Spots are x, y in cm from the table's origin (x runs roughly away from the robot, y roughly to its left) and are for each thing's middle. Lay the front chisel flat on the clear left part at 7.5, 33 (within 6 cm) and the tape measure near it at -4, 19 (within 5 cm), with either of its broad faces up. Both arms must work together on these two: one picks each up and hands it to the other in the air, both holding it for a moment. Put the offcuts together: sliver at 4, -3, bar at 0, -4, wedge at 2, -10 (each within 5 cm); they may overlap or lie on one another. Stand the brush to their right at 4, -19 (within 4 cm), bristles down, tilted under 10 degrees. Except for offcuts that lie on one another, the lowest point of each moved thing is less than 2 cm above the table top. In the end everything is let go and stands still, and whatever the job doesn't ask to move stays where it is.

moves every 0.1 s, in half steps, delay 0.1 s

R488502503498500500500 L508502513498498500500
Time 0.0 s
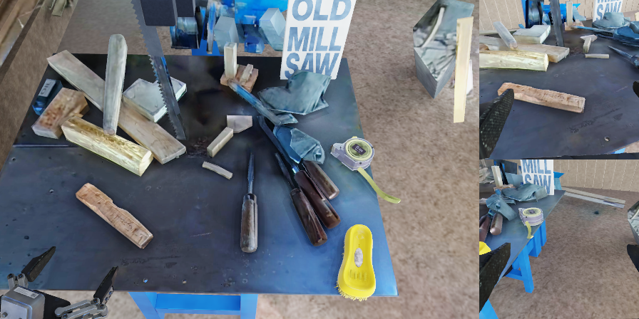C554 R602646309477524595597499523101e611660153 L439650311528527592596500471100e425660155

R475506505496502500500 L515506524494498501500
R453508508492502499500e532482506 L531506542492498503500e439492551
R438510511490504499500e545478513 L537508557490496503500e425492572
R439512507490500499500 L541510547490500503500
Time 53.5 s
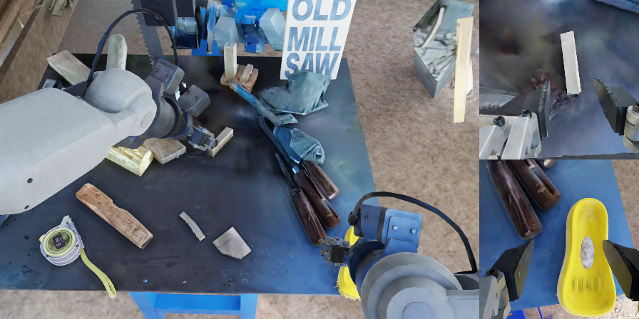C554 R545666319510584554598499482065e625580266 L481670382534583545580500440040e420570272

R515498496500504500505e501476492 L505500511502498500500
R517498496500504500505e499470492 L505498513
R516496498502504498500 L508500513502496498500
R517498496500506498500 L513500512e521492509
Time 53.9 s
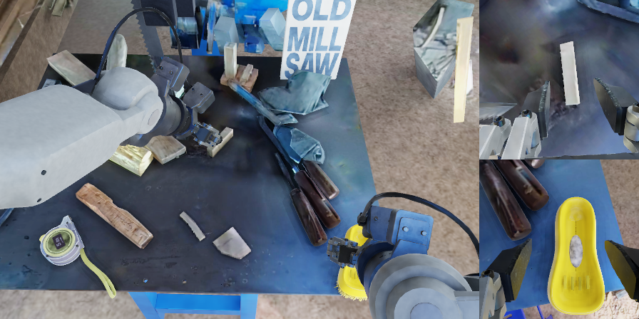C554 R548666318512584553598500479069e626577264 L483669384534582546581500441040e424568273

R512500497 L511500509e523488507
R506498499 L501500506
L497498506
hold
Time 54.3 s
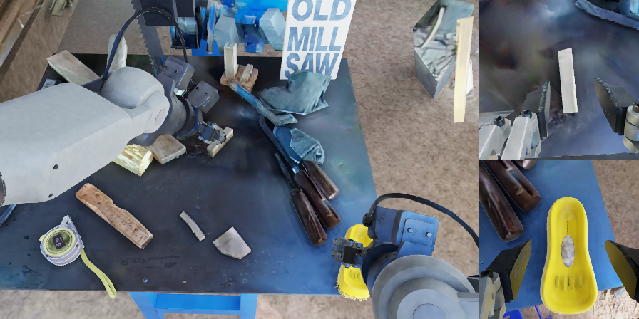C554 R550666318513584553597499477069e626577264 L485670385534582547581500442040e427567274

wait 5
R500508502 L500506502
R502514504 L502512504
R501526508 L505526507
R501530508 L505532507
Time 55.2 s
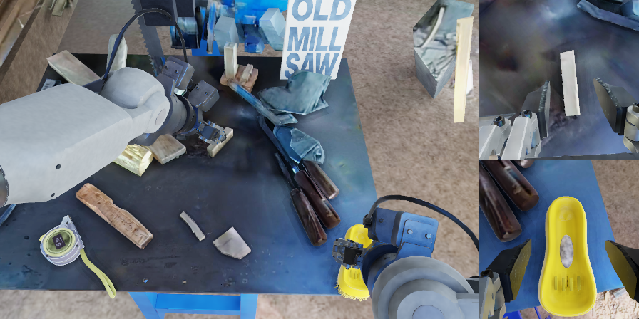C554 R550667318514584553597499477069e626577264 L485671386534581547581500442040e427568275

R501526506 L503528504500498500500
R501520506e494496503 L503522504
R501518506e494492503 L505518505e517502510
R501516506 L506518503e517502508
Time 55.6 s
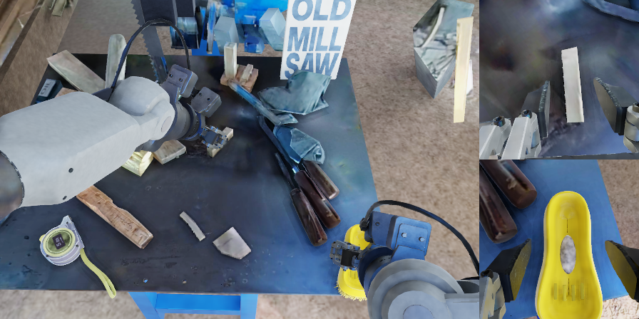C554 R550672319513584553597499477069e626578265 L486675387533581548582500443040e429571277

R501514506 L500518502
R500514504 L500514502
R500514504 L500516502
R500514504 L502516502
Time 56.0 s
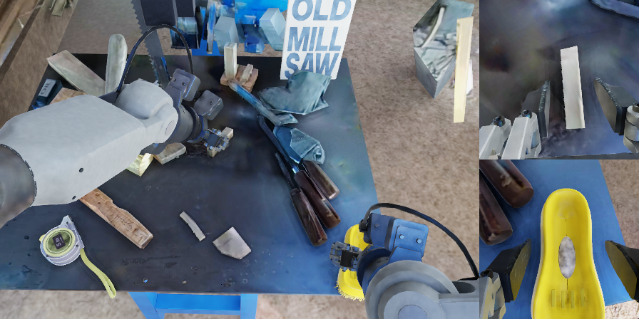C554 R551675320514584553597499477069e625579266 L486678388533581548582500443040e431572278

R500508504502500502460 L500512500500500500460
R498504502500500502460 L500506498500500500460
R500502500500500500460e496492502 L500502500500500500472
R498502500500500500460 L500504498498500500485
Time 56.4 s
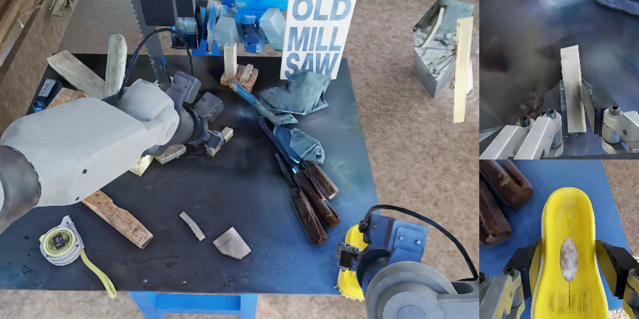C554 R551676321513583553597500477050e625579266 L486679389533581548582500443015e431573279

R498502500500500500460 L500504498498500500485
R498502500500500500460 L500502498500500500485
hold
L500502498
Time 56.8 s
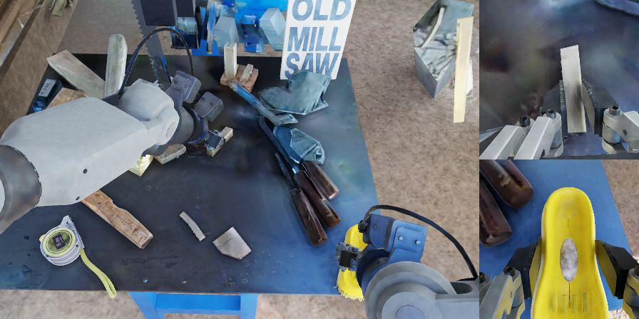C554 R551676321513583554597500477050e624578266 L486679389533581548582500443016e431573279

L500502498
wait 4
R502492500 L500496498
R502484500 L500488498
R498462500 L498472498
R494442503502498500490 L498456500
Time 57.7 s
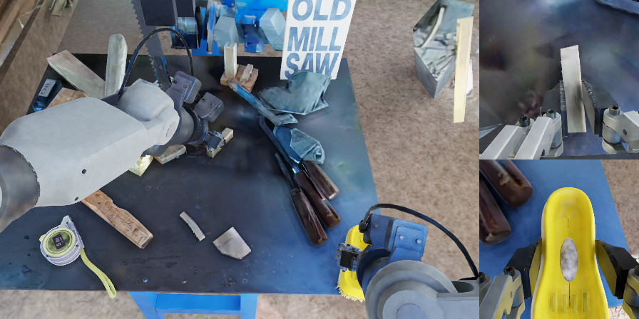C554 R551675320514584553597499477050e624577266 L486679388533582547582500443016e431572278

R472434513502490500490 L495452487502502500490
R458438517502486500490 L495456471502506500490
R466454518504490502490 L495472477
R457470519504488502490 L494482467500506498490
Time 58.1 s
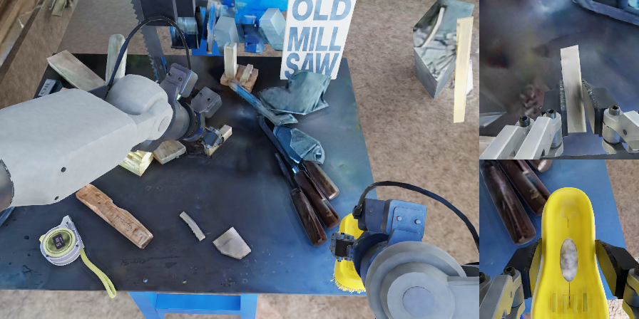C554 R545664322509584553599499484050e623573266 L486671383534582546580500440016e427566274

R441478519502484500490 L490488448500510500490
R429476524502482500490e468512528 L487488442502510500490
R458482517502490500490e486516516 L496490467
R458496515502490502490 L495494461500506498490
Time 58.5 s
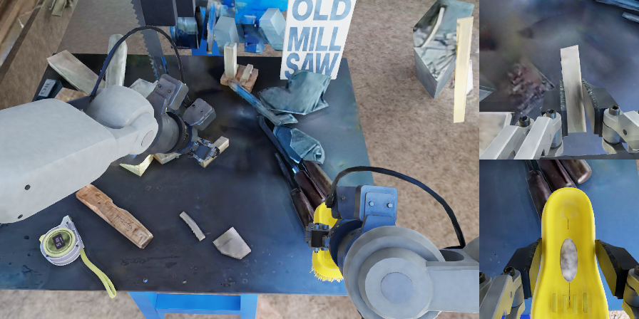C554 R535661324504584554600499494050e619573269 L484671374537582544577500436016e421563269

R441504519502482500490 L491494444502510500490
R431506522502480500490 L486494432502510500490
R460500517502490500490e482520518 L495494457500506500490
R470510515500492500490e488530517 L493494459500506500490
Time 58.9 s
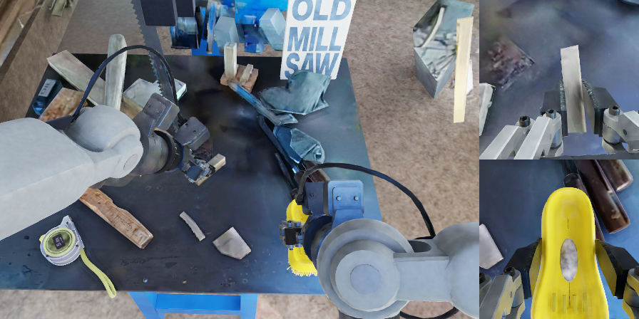C554 R524663327498584555600499505050e613575273 L482671363540582542573500431016e415560263

R462526514500488502490 L491494444502510500490
R456532515502486502490 L488496432502512498490e449504452
R477520509500492500490 L495496459500508498490e464508467
R489520505 L495494459500506498490
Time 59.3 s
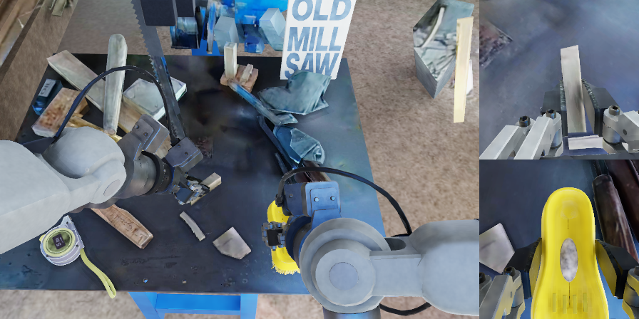C554 R516668329493584554599500514050e610581276 L480672350543582538568499426016e407560255

R491524507502498500490 L493492445502510498490
R491534505e497532510 L488496430500512498490
R498520504e502526504 L495494459502506500490
R498508502 L495494461502506500490e470510464
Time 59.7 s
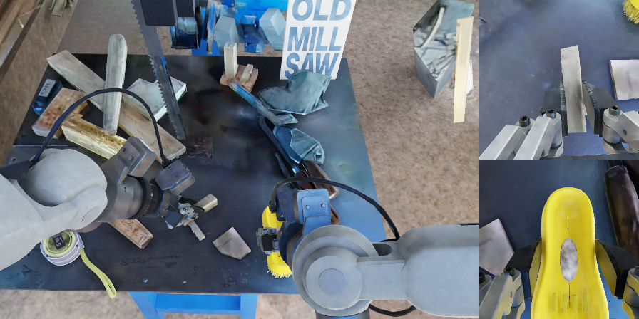C554 R515675330492584554599499515050e609584278 L478672339545582536563499422016e401561247

R497498506 L491496444502510500490e459516453
R498500504502498500490 L492498437500510498490
R500500504 L498494464500506498490
L495502473502504498490
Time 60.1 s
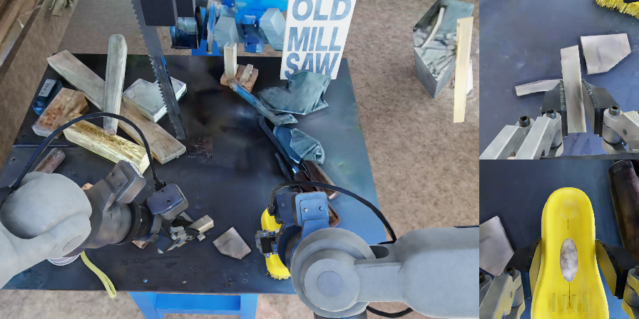C554 R514675330492584554599500516050e609586278 L477672328547582532557499418015e395563240

R502498502 L491510471502506500490
R500498504 L494514467
R500500504 L498504482502502498490
L499506492
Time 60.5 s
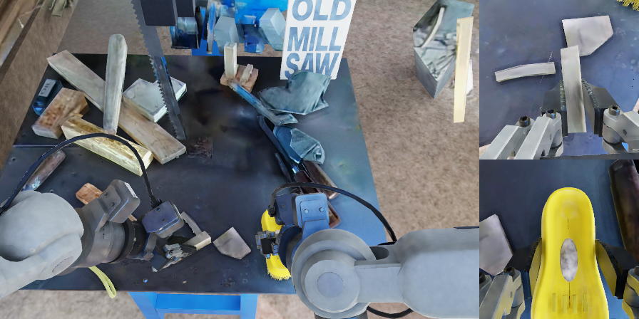C554 R514676330492584554599500516050e609586278 L476674323548582531555499416015e393564237

R500498502 L496512498502502500490
L496514498
R500500502 L498512498
L498508502
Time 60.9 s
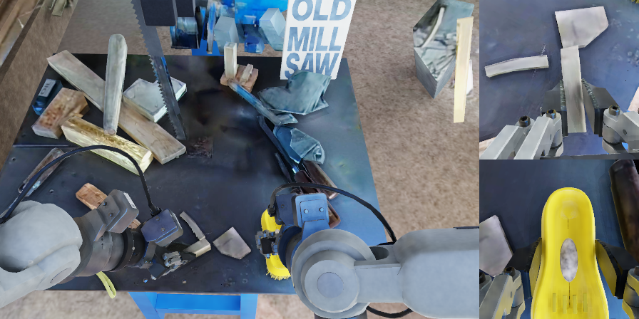C554 R514676330491583554599500516050e609586278 L475677321549582531554500416015e392566236

L498510502e494514501
L498512504e496516503
L499508506
L499500508
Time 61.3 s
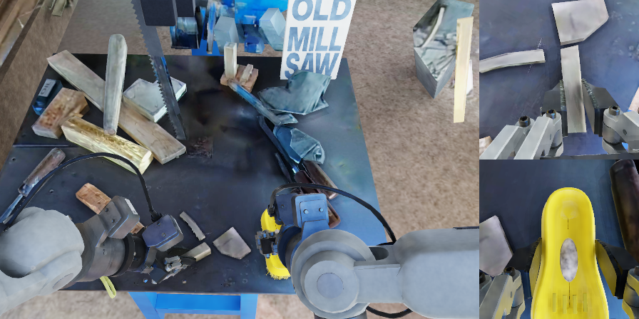C554 R514676330491583554599500516050e609586278 L475680320549582531554500416015e391567237

L497498508
L497498506
L497498506
L497498508
L497498506
hold
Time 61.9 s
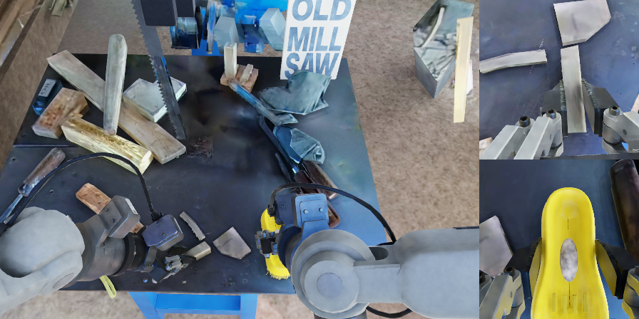C554 R514676330491583555599500516050e609586278 L475680321549582531554500416015e391568237

hold
hold
R500500500500500500515 L500500500500500500515
R500500500500500500515 L500500500500500500515
R500500500500500500512 L500500500500500500512
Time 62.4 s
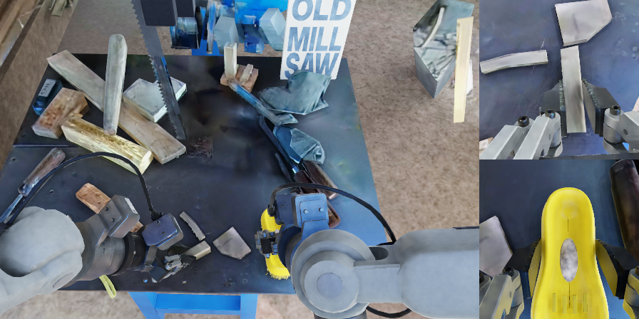C554 R514676330491583555599500516055e609586278 L475680321549582531554500416021e391568237

hold
hold
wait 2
R500492500 L500490500
R500482500 L500482500
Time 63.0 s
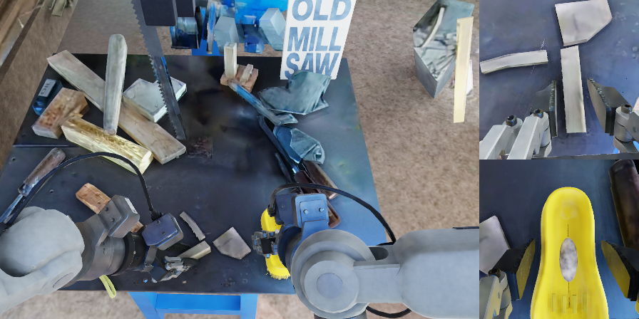C554 R514676330492583555599499516063e609586278 L475679321549582531554500416029e391567237

R502460498 L500460500
R504442498 L498446498
R515422494 L484426498
R526412489 L471416492
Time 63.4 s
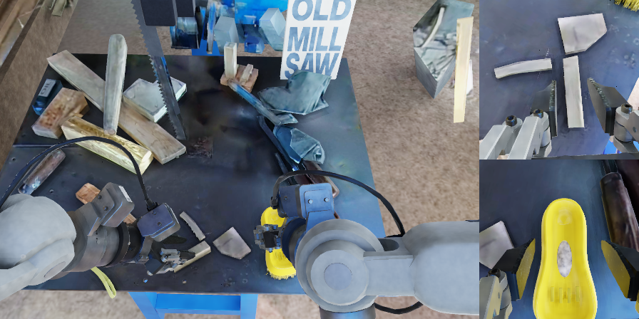C554 R516668330492584554599499516063e611582276 L474671321548582531554500416029e390566232

R534406484e548478466 L458408495
R539406478e551482460 L454406494
R528428481 L462428499
R520448488 L474450501
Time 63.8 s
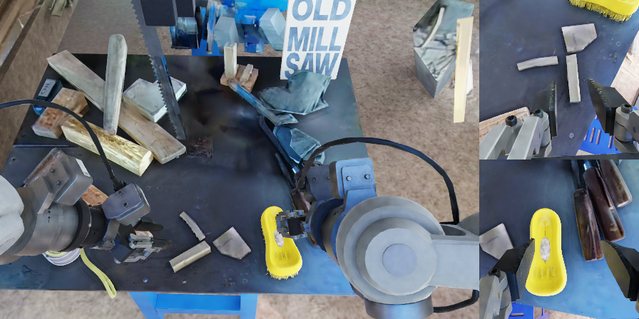C554 R523651326492584554599499516063e619577270 L466654319549582531553500415029e387565220

R509476493 L486478498e506480487
R502490498 L496492500e508480497
hold
hold
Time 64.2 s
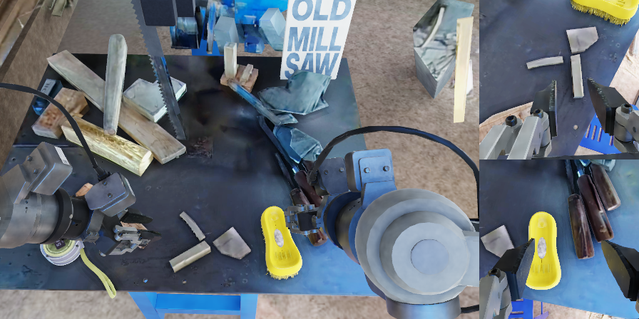C554 R525646326492583555599500516063e622575267 L463649319549582531554500416029e387563217

hold
hold
hold
hold
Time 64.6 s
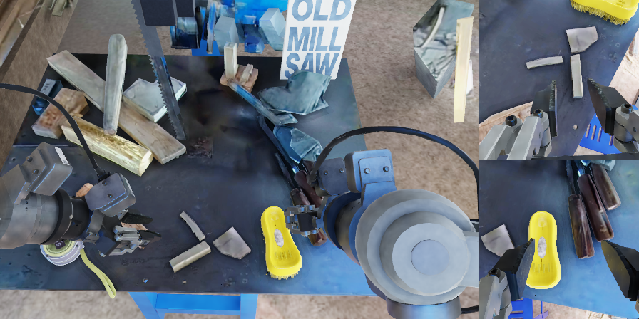C554 R525646325492583555599500516063e622575267 L463649319549582531554500416029e387563217

hold
hold
hold
hold
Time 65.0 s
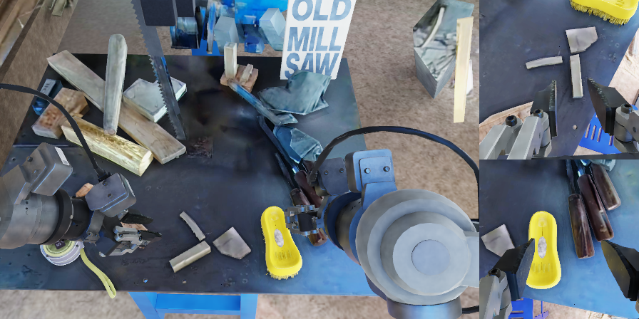C554 R525646325492583555599500516063e622575267 L464649319549582531554500416029e387563217

hold
hold
hold
hold
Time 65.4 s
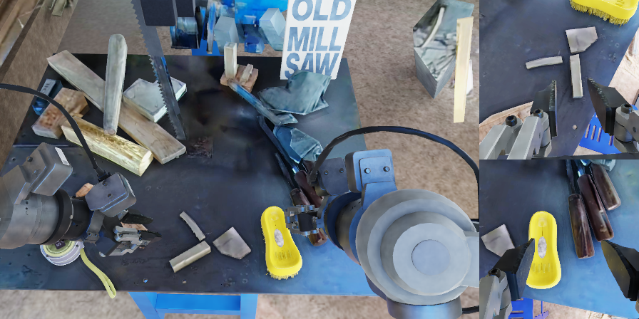C554 R525646325492583555599500516063e622575267 L464649319549582531554500416029e387563217

done
